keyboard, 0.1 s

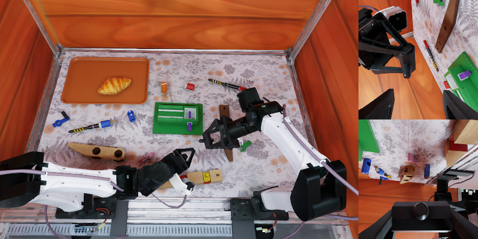R 122 784 345, -77 63 -10, 18 7 -98, 50. L 49 777 292, 69 33 64, -42 91 -2, 47. Camera 957, 2 88 48, 100 -3 0

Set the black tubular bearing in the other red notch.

R> x41 L> x1
